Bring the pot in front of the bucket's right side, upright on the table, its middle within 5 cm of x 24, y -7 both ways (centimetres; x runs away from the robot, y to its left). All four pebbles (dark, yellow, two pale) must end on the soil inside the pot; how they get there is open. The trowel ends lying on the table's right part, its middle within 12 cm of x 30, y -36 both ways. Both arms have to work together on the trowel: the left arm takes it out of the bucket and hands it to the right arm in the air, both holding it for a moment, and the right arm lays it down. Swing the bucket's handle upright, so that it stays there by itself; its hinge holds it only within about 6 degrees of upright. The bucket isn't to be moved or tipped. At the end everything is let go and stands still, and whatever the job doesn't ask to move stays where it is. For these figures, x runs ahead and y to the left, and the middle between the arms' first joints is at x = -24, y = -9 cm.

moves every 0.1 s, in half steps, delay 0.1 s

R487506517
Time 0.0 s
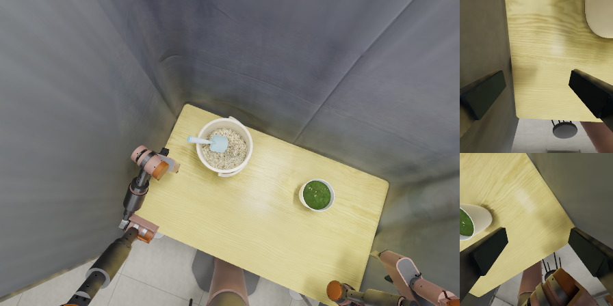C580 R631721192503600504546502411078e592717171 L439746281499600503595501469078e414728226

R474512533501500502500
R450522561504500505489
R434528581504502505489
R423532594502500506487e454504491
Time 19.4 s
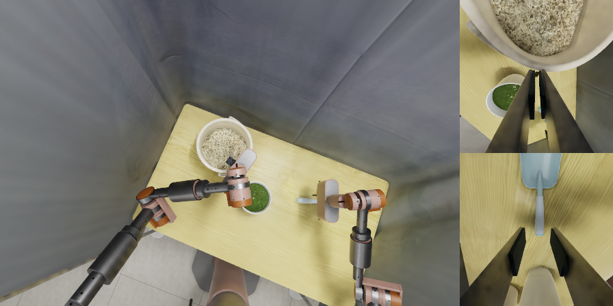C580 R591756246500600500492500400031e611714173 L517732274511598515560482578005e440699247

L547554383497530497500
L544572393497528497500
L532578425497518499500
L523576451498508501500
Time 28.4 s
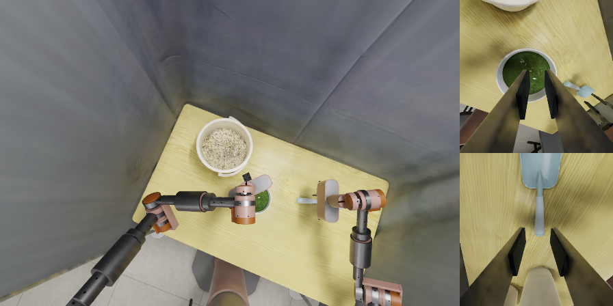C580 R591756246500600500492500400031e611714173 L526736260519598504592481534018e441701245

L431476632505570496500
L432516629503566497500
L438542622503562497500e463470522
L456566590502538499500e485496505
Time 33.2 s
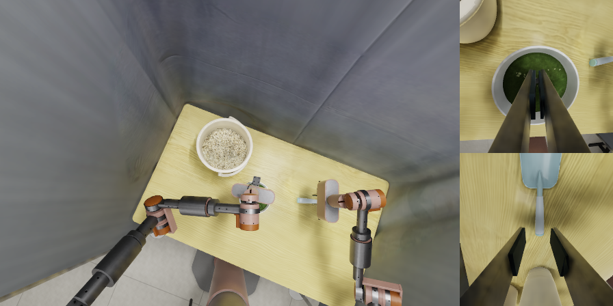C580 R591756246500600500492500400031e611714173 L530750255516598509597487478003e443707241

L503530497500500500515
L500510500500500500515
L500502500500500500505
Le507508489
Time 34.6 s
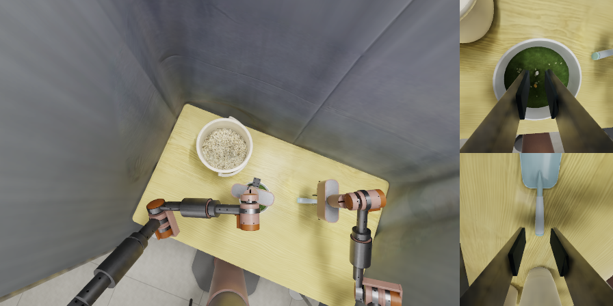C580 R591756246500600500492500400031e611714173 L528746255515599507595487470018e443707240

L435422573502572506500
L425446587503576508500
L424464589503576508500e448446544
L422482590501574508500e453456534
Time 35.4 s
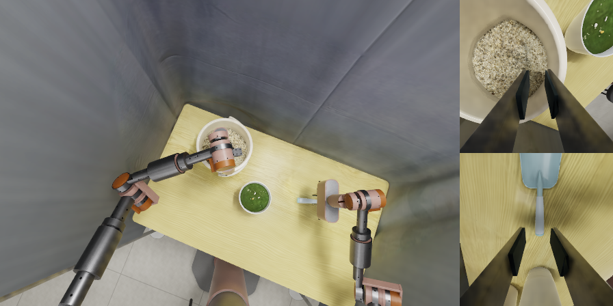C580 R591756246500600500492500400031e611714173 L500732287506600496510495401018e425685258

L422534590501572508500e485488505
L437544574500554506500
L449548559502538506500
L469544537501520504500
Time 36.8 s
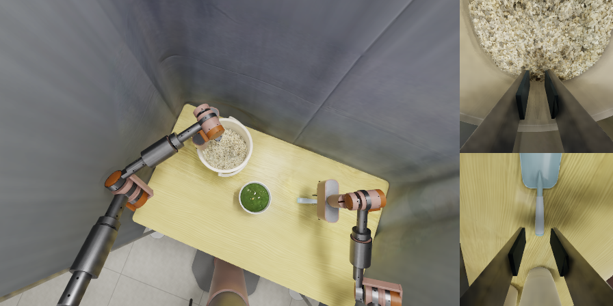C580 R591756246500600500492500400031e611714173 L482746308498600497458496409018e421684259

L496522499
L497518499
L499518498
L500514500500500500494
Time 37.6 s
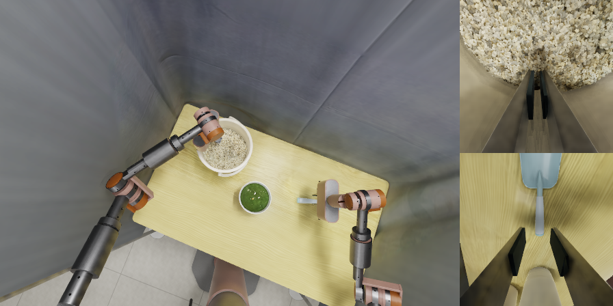C580 R591756246500600500492500400031e611714173 L482751308499600497458496409006e421686258

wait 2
L500500500500500500506
L500484500
L500468500
L501464502
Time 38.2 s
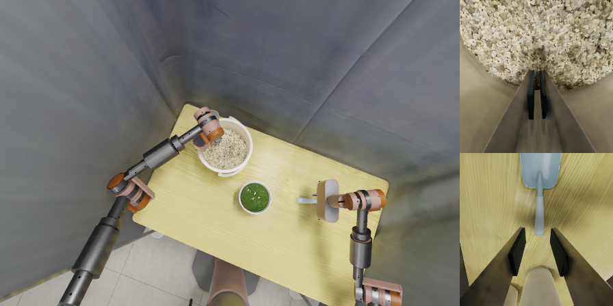C580 R591756246500600500492500400031e611714173 L482751308498600496458496410006e422687258

L501466502
L501478502
L500492500
hold
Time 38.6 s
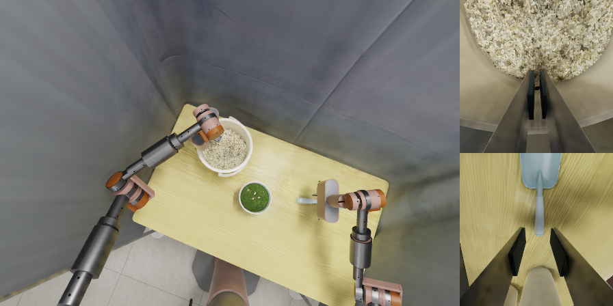C580 R591756246500600500492500400031e611714173 L482746308498600497457496410006e422685259

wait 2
L506476494500498500500
L512454485500496500500
L536438453502478495500
L557434424503460490500
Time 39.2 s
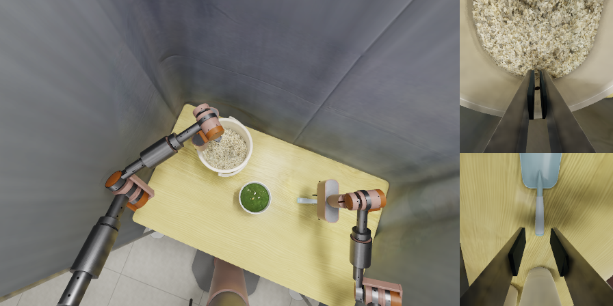C580 R591756246500600500492500400031e611714173 L483740306498600497463496407006e422685259

L575450401502454489500
L581470390502450489500e547564464
L587488383504452488500e558574454
L589500383504452488500
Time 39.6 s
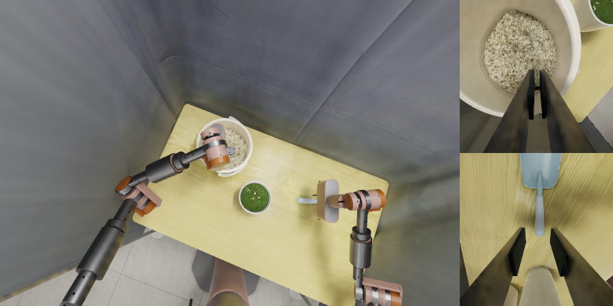C580 R591756246500600500492500400031e611714173 L498730286507600500501500400006e427693254

L587520383502454489500
L586534386502454489500
L580558397501458491500
L574576405502464493500e534556441
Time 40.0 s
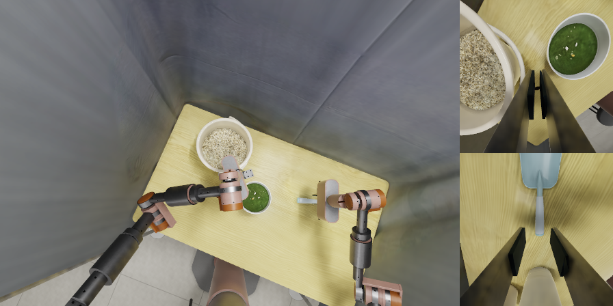C580 R591756246500600500492500400031e611714173 L515735264513599506538501407005e438706243

L553582434501480496500e510542458
L532578461501494497500
L517566481
L507556491
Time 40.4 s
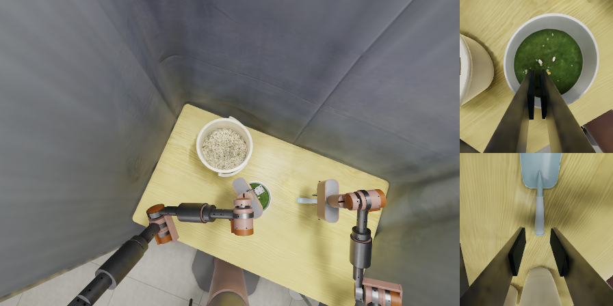C580 R591756246500600500492500400031e611714173 L526750252516598509550499413005e442715234

L504532499500500500514
L500512500501500502513
hold
hold
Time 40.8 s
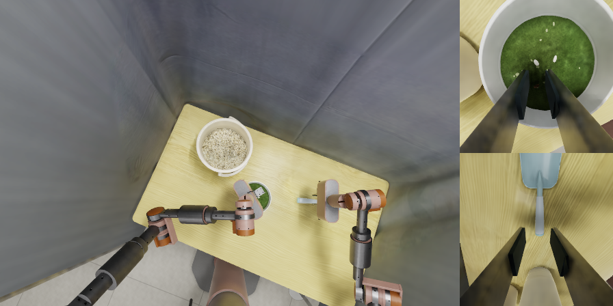C580 R591756246500600500492500400031e611714173 L526756251516598508550499414019e441717232

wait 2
R480496516513492506500 L497478499
R462492529524484513500 L492456496
R432486548540472522500 L471434489496482501500
R411482564553464530500 L447422483494464502500
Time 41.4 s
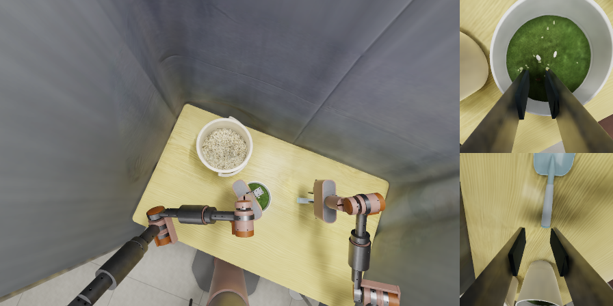C580 R585754250493599513500513401031e610717170 L523751250514599509553500415019e442717232

R397480569562460535500 L426444478492446503500
R396480570564460536500e470556436 L410472475489432504500
R396480570562460537500e461550444 L403488473488428507500e475530479
R394480570560460538500 L405488473488426507500e474526482
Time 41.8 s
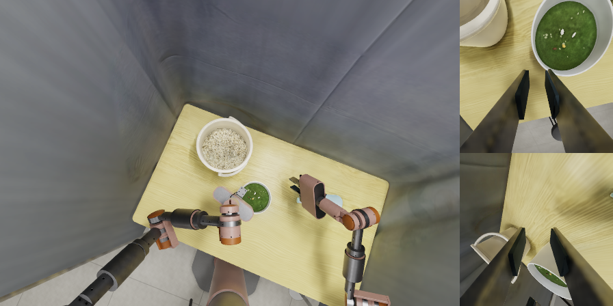C580 R565749266462579547521557421031e607727160 L508741246507599507584497446019e441720229

R389494568559462538500 L409490478489434506500
R385508565556464537500 L417490477491438505500
R392536550543470531500 L441494483492456503500
R399556539531476527500 L464496488494472502500e478504504
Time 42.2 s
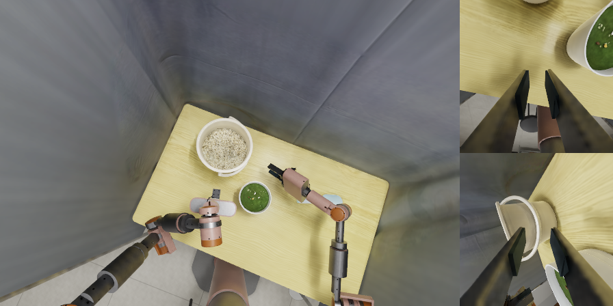C580 R542748280430542558523590462031e598730156 L490738242501600502600500491019e438725224

R427554522518486519500 L483498493498486501500e472492523
R452538513507494514500 L492498501
R477518506505496507500
R492506503
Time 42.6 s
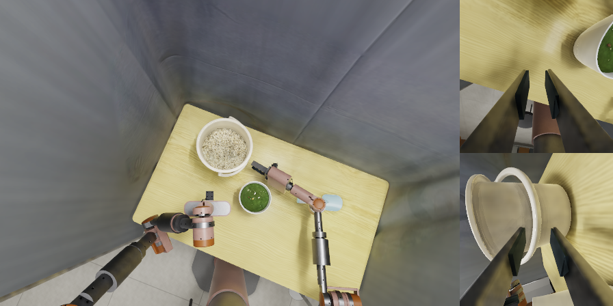C580 R528758283420526555516596477031e588727161 L486738240500600499600500500019e435725225

hold
hold
hold
R487502511
R474504522
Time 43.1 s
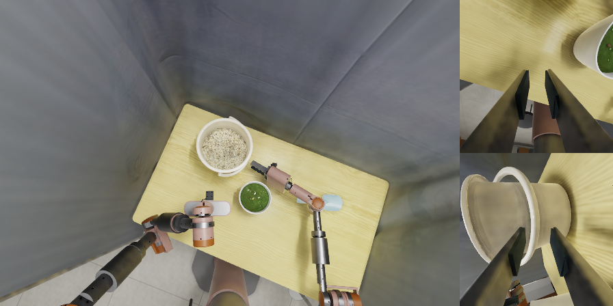C580 R528759284420526555515596477031e587726163 L486738240500600499600500500019e435725225

R469504526
R471504525
R482502515500500500479
R491500505500500500479
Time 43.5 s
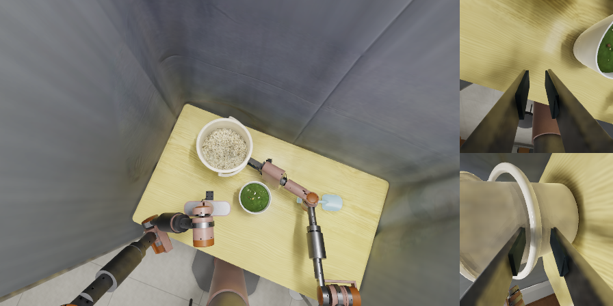C580 R523760289420526555515596477024e585721167 L486738240500600499600500500019e435725225

R508482499504504499492
R522464496509508497500
R526444495518510496500
R523436494520510497500e522536456
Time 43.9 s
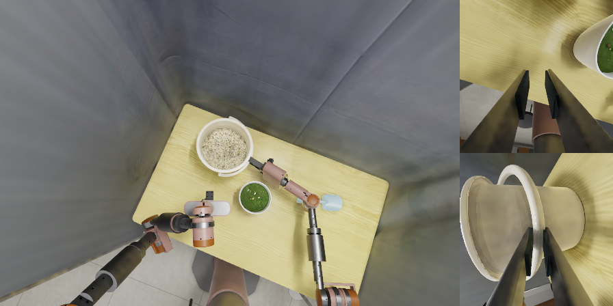C580 R525754289423524559515597480011e585724164 L486738240500600499600500500019e435725225

R516432496520508497500e522528467
R507434495519506495500
R500432500519504495500
R490432502519502495500
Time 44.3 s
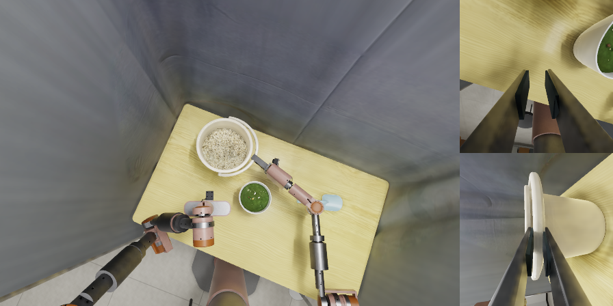C580 R527739289427516566516598494010e587729158 L486738240500600499600500500019e435725225

R479432506518500491500
R469432507514498486500
R455432510515496482500e517482530
R441424513516494479500e517472541
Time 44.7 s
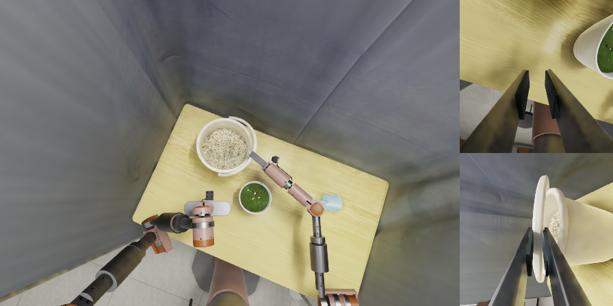C580 R523726290428514568524597505010e587728159 L486738240500600499600500500019e435725225

R428434511513490478500
R423438511513490478500
R414452510510488481500
R408466510508486480500e484446557
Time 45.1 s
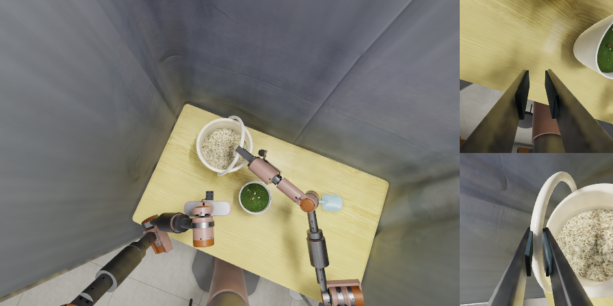C580 R509714293427519565538591516011e587721168 L486738240500600499600500500019e435725225

R424480508503488486500e490450548
R445490507502490489500
R472494504501496496500
R489496500
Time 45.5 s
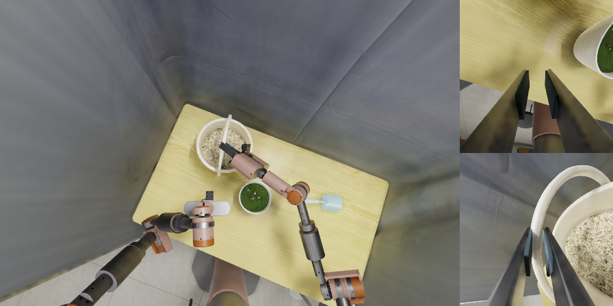C580 R497711295424525561545587521012e584713176 L486738240500600499600500500019e435725225

R497498499
hold
R497498499
R497498499
R497498499498498501540
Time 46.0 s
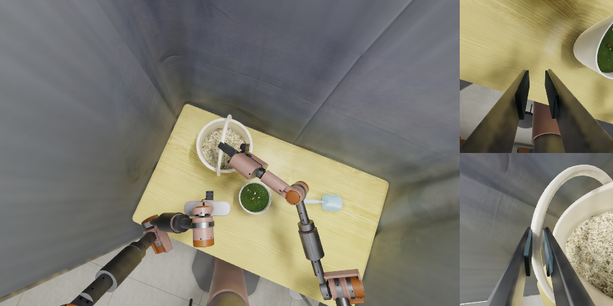C580 R496711295425525561545587521012e584713176 L486738240500600499600500500019e435725225

R497498499498498501540
R501500502500500500530
R503502501500500500508
hold
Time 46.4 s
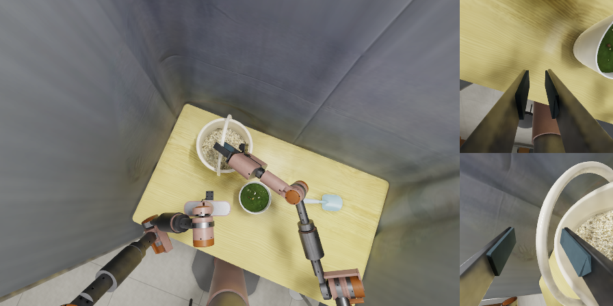C580 R495709294424524560544587521058e584712177 L486738240500600499600500500019e435725225

hold
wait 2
R515498488
R530492476
R548488463
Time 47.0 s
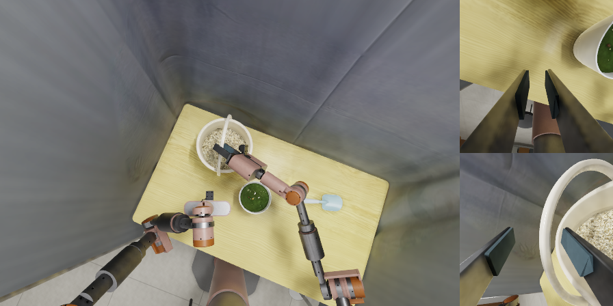C580 R496708292423524559544587521059e585714176 L486738240500600499600500500019e435725225

R563488456
R552490462e562522477
R539492473e552512485
R520500484
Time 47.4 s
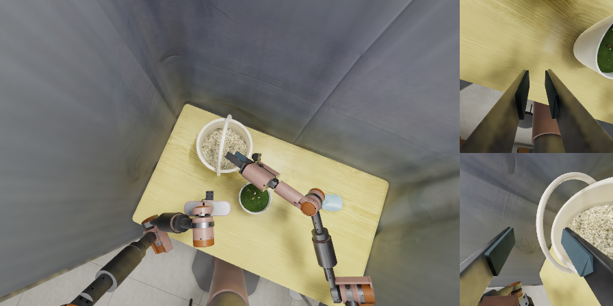C580 R506706285423524559544588521059e595719171 L486738240500600499600500500019e435725225

R507500495
hold
hold
hold
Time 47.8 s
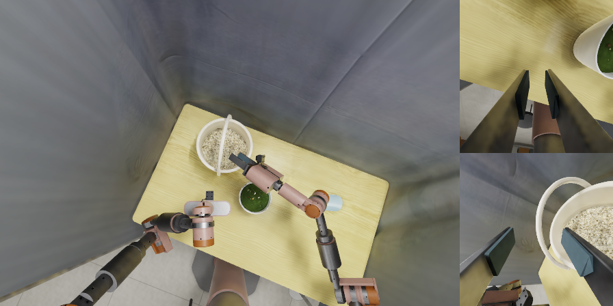C580 R508706284423524560544587521059e598719171 L486738240500600499600500500019e435725225

hold
hold
hold
hold
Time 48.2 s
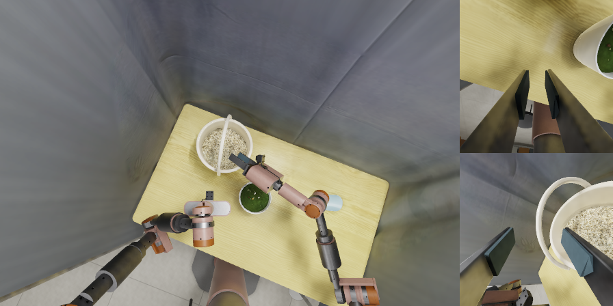C580 R508706284423524559544587521059e598719171 L486738240500600499600500500019e435725225

hold
hold
hold
hold
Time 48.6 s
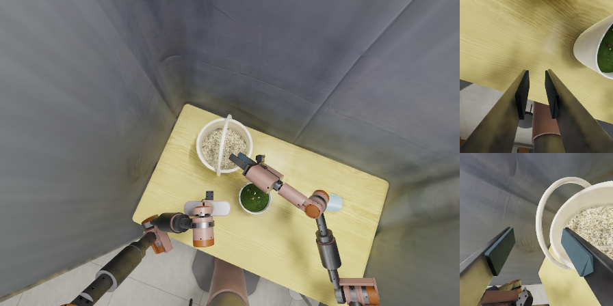C580 R508706284423524559544587521059e598719171 L486738240500600499600500500019e435725225

hold
hold
hold
hold
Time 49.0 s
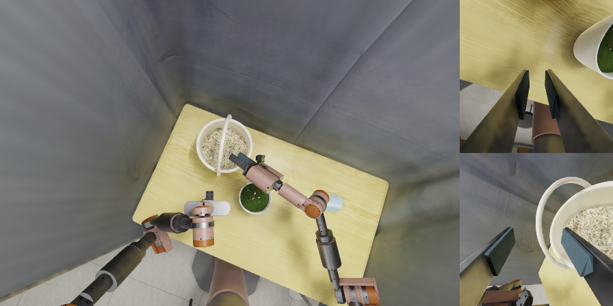C580 R508706284423524559544587521059e598719171 L486738240500600499600500500019e435725225

done
